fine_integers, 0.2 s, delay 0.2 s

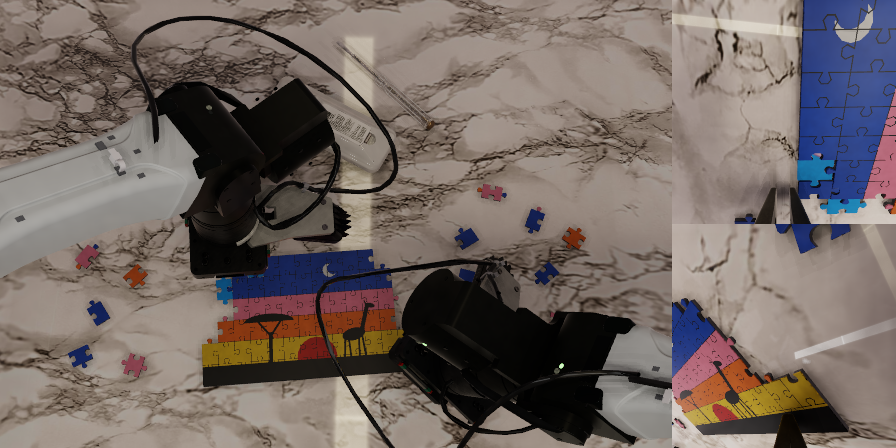R 152 -83 17, 19 44 -88, -54 -70 -47, 0. L 257 84 14, -1 1 -100, -100 -10 1, 8. Camera -2 -4 859, 32 -1 -95, 2 -100 2
15226,-8301,1653,-25136,8119,-682,0,25665,8439,1411,23284,-21084,-135,832

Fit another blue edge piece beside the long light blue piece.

15615,-9248,1018,-25453,8494,-931,0,25787,10015,5798,23031,-21209,-178,2355
